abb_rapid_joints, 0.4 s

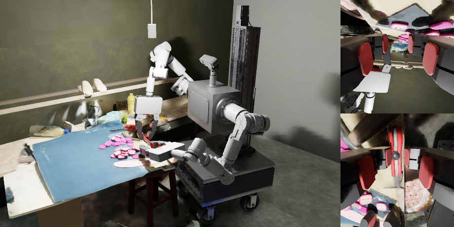R joints 46 84 135 93 134 -56 -34, 454 -217 12, 14 1 -99, -99 -3 -14, 44. L joints -100 -101 100 -124 -57 90 -140, 500 -20 45, 20 -95 -26, 98 21 -1, 59. Torso joints 78. Base. Camera 1000 1547 855, -36 -87 -34, -92 38 0
T_ROB_R: MoveAbsJ [45.7,84.4,135.4,93.2,133.9,-56.5,-33.9], vmax, fine, tool0;
T_ROB_R: g_MoveTo 43.7;
T_ROB_L: MoveAbsJ [-100.4,-100.8,100.0,-123.6,-57.0,90.5,-140.4], vmax, fine, tool0;
T_ROB_L: g_MoveTo 58.9;
Set_torso [77.8];
Set_base [0.0,0.0,0.0];

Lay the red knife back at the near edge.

T_ROB_R: MoveAbsJ [45.7,84.4,135.8,92.7,134.2,-57.3,-34.1], vmax, fine, tool0;
T_ROB_R: g_MoveTo 45.7;
T_ROB_L: MoveAbsJ [-100.4,-100.8,100.0,-123.6,-56.9,90.5,-140.4], vmax, fine, tool0;
T_ROB_L: g_MoveTo 73.9;
